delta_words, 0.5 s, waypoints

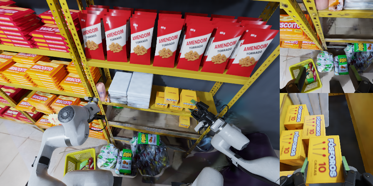R 350 654 487, -63 1 78, 2 -100 2, 67. L -274 743 435, 4 87 49, 100 1 -8, 90. Camera 1146, 2 75 66, 100 -3 0

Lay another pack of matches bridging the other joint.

R right 7 down 19 away 7 tipaway 0 close 39 L near 1
